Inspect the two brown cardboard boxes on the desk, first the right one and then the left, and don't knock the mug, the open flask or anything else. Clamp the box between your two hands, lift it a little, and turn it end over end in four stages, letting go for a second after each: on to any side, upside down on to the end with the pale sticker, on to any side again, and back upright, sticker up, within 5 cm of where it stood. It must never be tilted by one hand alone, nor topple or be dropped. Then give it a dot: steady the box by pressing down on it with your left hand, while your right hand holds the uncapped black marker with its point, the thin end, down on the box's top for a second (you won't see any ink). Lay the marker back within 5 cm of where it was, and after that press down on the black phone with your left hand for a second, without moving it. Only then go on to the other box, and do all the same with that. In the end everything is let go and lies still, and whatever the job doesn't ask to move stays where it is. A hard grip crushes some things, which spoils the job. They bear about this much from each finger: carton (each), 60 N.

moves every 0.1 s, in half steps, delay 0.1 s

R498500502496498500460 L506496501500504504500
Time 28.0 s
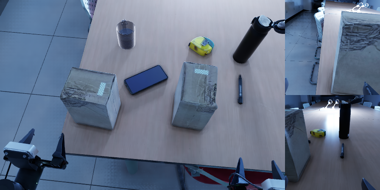C562 R579648281508508599600503492087 L432650300514509599599497486087

R499502506492496503460 L514492503501506510500
R495498515482492506460 L533480507506516522500
R492494521479490508460 L545466512511520531500
R487494531471486513460 L562456518516528543500
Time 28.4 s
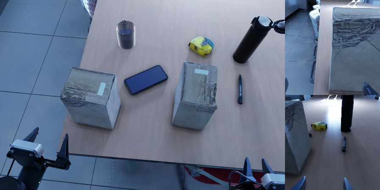C562 R579650282505518598600505494035 L436650301520511597598505480087

R486500538464482518473 L572450521521532550500
R484502546458478520492 L583448526528532558500
R485506550456476522500 L589448528532532559500
R483510552456474524500 L596452533534530561500
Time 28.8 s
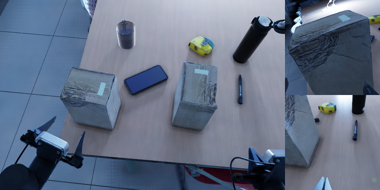C562 R577650290492542590599516501000 L451644305537512592584538462087

R483510552459472528500 L600456537536530561500
R481510554459468530500 L606468540538528559500
R481510554461466532500 L611476544539526554500
R481512554463464536500 L615486549541524550500
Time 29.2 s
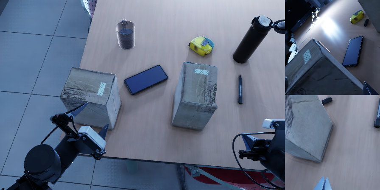C562 R575652302469562572593535510000 L472640311550513585554572457087

R479514554464464540500 L617494551541524546500
R479512554468466543500 L616510553540522540500
R479510552470468543500 L616520555538522537500
R479508550474470545500 L614530555537522529500
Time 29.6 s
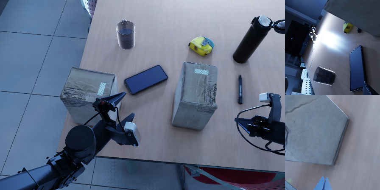C562 R574655315441564549579560517000 L495643321559512580523592469087

R479508550476472546500 L612534556538524522500
R478504544480478546500 L601538550538522518500
R480502540482482544500 L593538545538520514500
R483496532487488535500 L572528535531518509500
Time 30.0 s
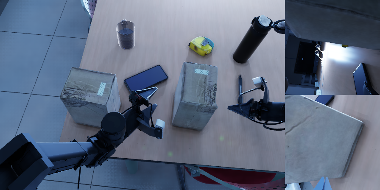C562 R572659326420552530558580517000 L515653332568507573504599486087

R484494524489492529500 L555522527527514505500
R487488511494494521500 L536506517518510502500
R488488505495496515500 L521500510512506501500
R492488499499498510500 L511492505508504499500
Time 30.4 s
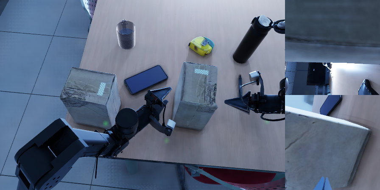C562 R571660331412542523546588514000 L524659337573501568499600499087

R492488499501500506500 L504494502
R492488499 L500494500
R494488497 L500492500
R494486497 L500494500
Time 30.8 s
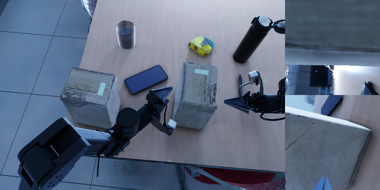C562 R571661332412541523544589514000 L525659337574500567499600501087

R494486497 L502494500
R494486497 L500494500
R496490498
R498496498
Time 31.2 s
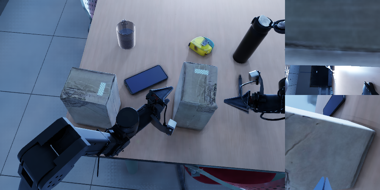C562 R570659331411539523543589514000 L525659337574499567499600502087

hold
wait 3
R484500504 L508498499
R468500505 L514498499
R453500509 L522502496
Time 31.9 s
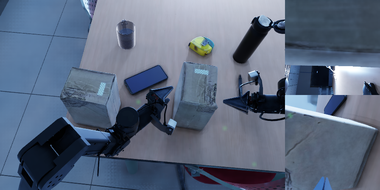C562 R569659331411539523543590513000 L526658337574498567500600502087

R449500509 L522510496
R461500510500500502500 L524514496
R471498511 L524510496
R476496504500500504500 L529508483498506500500
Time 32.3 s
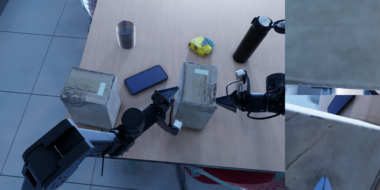C562 R560659332410539522542590513000 L530657336574497567501600503087

R478494500502498504500 L535508468498516500500
R478472502505496508500 L533494467498518500500
R478450502507494509500 L531480469498516500500
R478438504507494509500 L531468469484518502500
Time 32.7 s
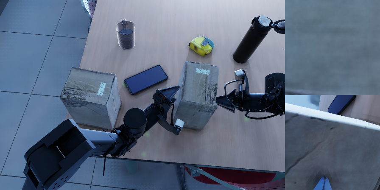C562 R559658332411538523542590512000 L530656337573497568501600503087

R478434504507494509500 L531460469472520503500
R477442510505494512500 L531466463456526500500
R475450516503494512500 L530472459445530493500
R470462525499494512500 L530482453437536474500
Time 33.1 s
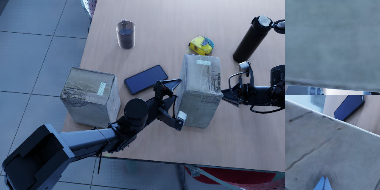C562 R559650334411539524542590514000 L531648337575508566501599486087

R463472530495492513500 L527488451434536458500
R459484530495492513500 L528498453438526438500
R454494527495494513500 L528500453441516425500
R456508518495494513500 L526506461443508425500
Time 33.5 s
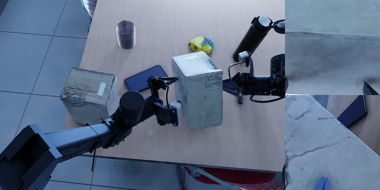C562 R558647341411538523542590513000 L530649335582510557524584450087

R457518510497492510500 L525506469441506433500
R460528502497492510500 L522510478440506441500
R459536496497492510500 L517518486441506447500
R461544494495490511500 L511528491443506455500
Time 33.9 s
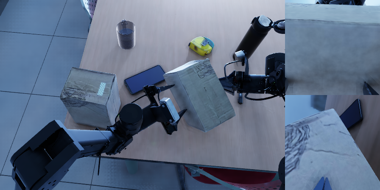C562 R558652344411538525542590514000 L532655332583501556549546426087

R459546492495490511500 L509530493450506459500
R461548490495490511500 L510528495458506464500
R461546488495490511500 L510528497465504469500
R463536488495490511500 L508518497480502480500
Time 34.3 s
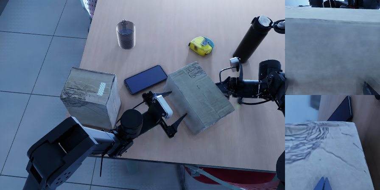C562 R557661345411538524542590513000 L532665332584501555554510417087

R463526488495492511500 L508508499495502486500
R467530489495492507500 L508502499501500492500
R471538489492494505500 L508506499501500494500
R488528497498496500500 L504502498
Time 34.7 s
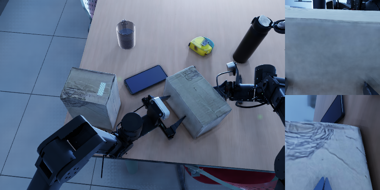C562 R557667345410538524541590513000 L532670332584500555555502416087

R503520506502500496500 L500504496500500498500
R515518513 L485502485
R528516521 L470500477
R534514501 L487496471
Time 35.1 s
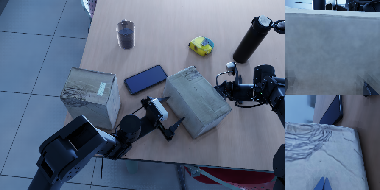C562 R558668347410537523541590514000 L530671330584500554554502416087

R534512475 L513492469
R527510463 L525496465
R521502466 L523498466
R512500483 L511498485
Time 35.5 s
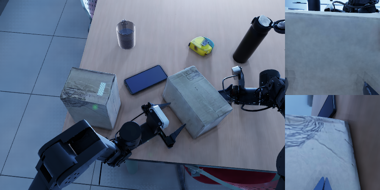C562 R563670342410538523541591511000 L532670324585499553553502415087

R506502495 L502498496
R502504500
R502504500
R502502502
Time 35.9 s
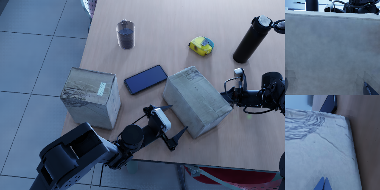C562 R564670341410538523541590512000 L533670322584499554554502416087

R502502502
R502502502
R502502502
hold
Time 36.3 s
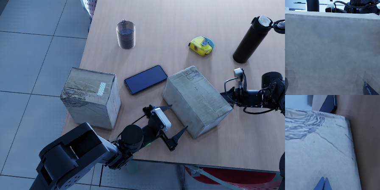C562 R564670341411538523542590513000 L533670322584499554554502416087

hold
hold
hold
R498502500 L509502511
R494502503 L518502520498502500500
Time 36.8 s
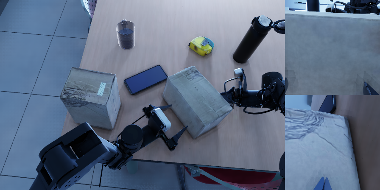C562 R564670341411539524542590513000 L533669323584499555555502416087

R485502495 L522506520
R477502488 L523516514
R470500483492498505500 L517510506498502502500
R464498481487494509500 L512504501
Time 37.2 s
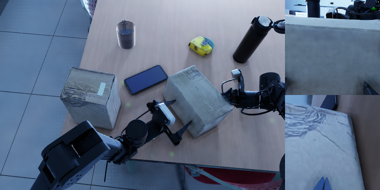C562 R562670340411539524543589514000 L536667326584497555555502416087

R464476481489494513500 L510492499500502500500
R464452485494494517500 L508480499
R464436485494494517500 L508462499487502493500
R462424486494492519500 L506446497477502486500
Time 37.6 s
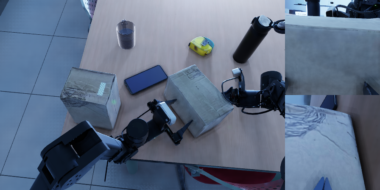C562 R562668340412541524545588513000 L537666327584498555555500416087

R462424484494492519500 L504444498463504475500
R460426484494492519500 L504448496455504470500
R458428486494494519500 L502452496446506465500
R457428488496494518500 L500452498440506462500
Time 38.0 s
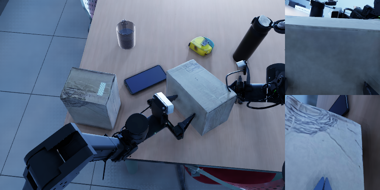C562 R562658340412541524545588513000 L536656327583498555553474419087

R455434490496494518500 L500458498436506458500
R455440490494492519500 L500462498431508456500
R455454490494492519500 L502472498431508456500
R457464490494492519500 L504482498431508454500
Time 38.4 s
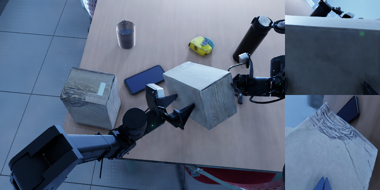C562 R560649341412541525545588514000 L534650328583499556541433438087

R459482492492492517500 L506494499433508456500
R459488492494492517500 L506498499437508456500
R459502492492492517500 L504506502442506459500
R461512492492492517500 L506514501446506463500
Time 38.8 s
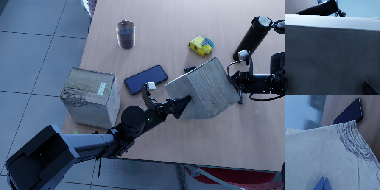C562 R559648342412540525544588515000 L534651329583500555520406471087

R459518492492492517500 L504518502457504468500
R459524492492492517500 L504522502465504471500
R461522490492492517500 L506518501480504482500
R463518488492492517500 L506514499493504489500
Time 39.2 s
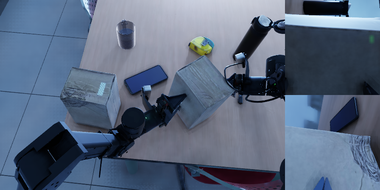C562 R559653343412540525544589514000 L534657329584501555503400497087

R467524487491492515500 L508512497501502494500
R471532487489494511500 L506512497
R485524495495496507500 L502506496502502498500
R502518502496500500500 L499504494
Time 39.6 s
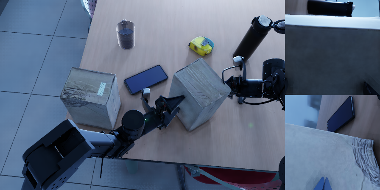C562 R558657344411539525543589515000 L533660329583500555501400499087

R517516510 L485502485
R530512517 L471500475
R523510510 L480496482530502519500
R512508499 L495492492562500538500
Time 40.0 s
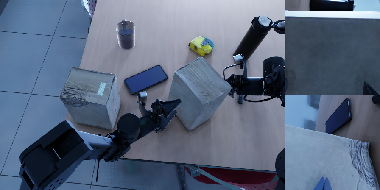C562 R561658346411539524543589514000 L530661327584501554503400498087

R501508494 L502500496592500557500
R498506496 L504504496605500568500
R498506496 L506504495614498573500
R498504496 L506504495616498575500
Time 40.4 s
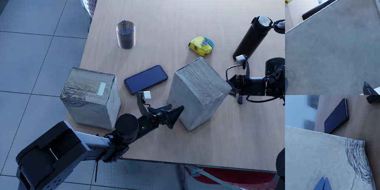C562 R562659346411540524543589513000 L530660327584500555533421448087

R499504494 L506502495616498575500
R500502496 L504502498616498575500
R500500496 L504502500616498575500
R500500496 L504504500616498575500
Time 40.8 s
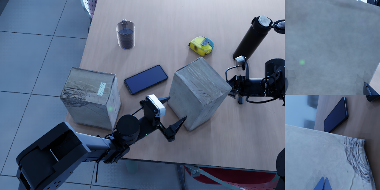C562 R562659345411540523543589513000 L530659326584499555554493416087

R500500496 L504502500616498575500
L504502500616498575500
R500500496 L504500500616498575500
R502500496 L504500500616498575500
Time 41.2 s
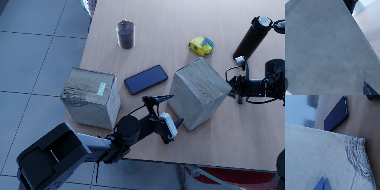C562 R562659345411540523543589513000 L531658325584499554540570440087

L504500498605498568500
R502500498 L504500498594498561500
R500500496 L504500500558498537500
L502500500526500518500
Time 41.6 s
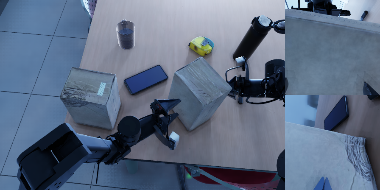C562 R562659344411540523543589513000 L531658324584499554505600495087

L502500500507500505500
hold
hold
hold
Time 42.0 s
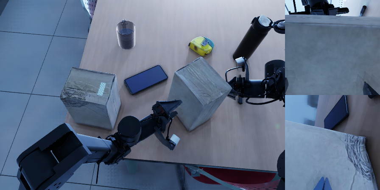C562 R562659344411540523543589513000 L532658324584499554500600502087

hold
hold
hold
hold
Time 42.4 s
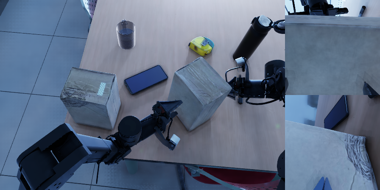C562 R562659344411540523543589513000 L532658324584499554500600502087

R495500507 L508502515
R489502511 L515504529
R482502506 L519508526
R475504494 L520514516
R468498485495496507500 L515506509500502500500
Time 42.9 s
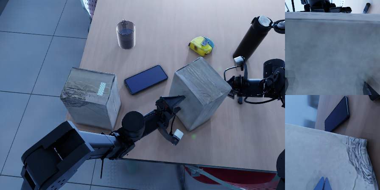C562 R560659344411539523543589513000 L535657328584498554501600502087

R462492482491494509500 L512502501
R460474482491492513500 L508488499
R462452484495492515500 L506476497
R460442486495492515500 L506462499489502491500
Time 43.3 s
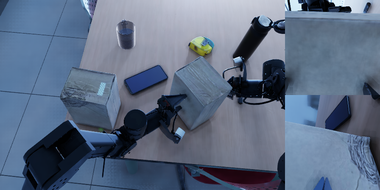C562 R560658344411539524543589513000 L536657329584499554500600502087

R460436486495492515500 L504456500478504484500
R458442486495492515500 L502462500463504475500
R456448486495492515500 L502468498455504470500
R456458486495492515500 L500476498446504463500
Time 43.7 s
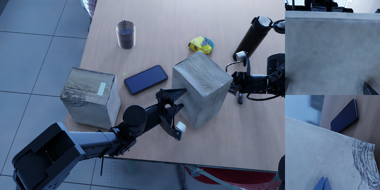C562 R560651345411539524543589513000 L535650330584498555510599488087

R454462484495492515500 L500480498440506460500
R454474484495490515500 L500488496435506456500
R452484485495490515500 L500496496431506454500
R454498486493490515500 L500508496431506452500
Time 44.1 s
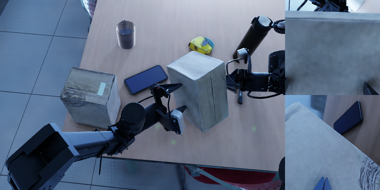C562 R559649345411539525543589514000 L534649331584499555531583454087

R455510488493490515500 L502518498431506452500
R457520488493490515500 L504526500435506452500
R457532488493490515500 L504534500437504454500
R457540488493490515500 L504538500442504457500
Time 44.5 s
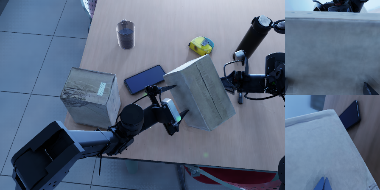C562 R558653345411539525543589514000 L533654331584499555549547426087

R457542488493490515500 L504538500446504461500
R456542486493490515500 L504536500457504466500
R458540486491490515500 L504534500465502469500
R458530486491490515500 L504522500482502480500
